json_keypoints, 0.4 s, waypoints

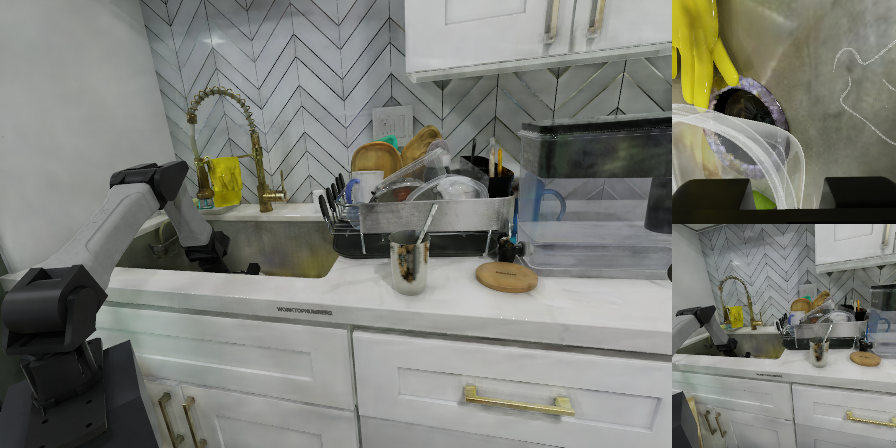R 307 456 40, 35 28 -89, -67 -59 -45, 12. Camera 99 -477 543, 54 78 -32, 80 -59 -8
{"arm": {"points": [264.9, 422.1, 147.7, 317.1, 465.5, 47.5, 295.9, 446.6, 33.3]}}

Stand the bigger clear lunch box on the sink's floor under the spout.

{"arm": {"points": [259.0, 424.4, 144.6, 306.3, 465.0, 41.5, 292.9, 453.1, 32.7]}}
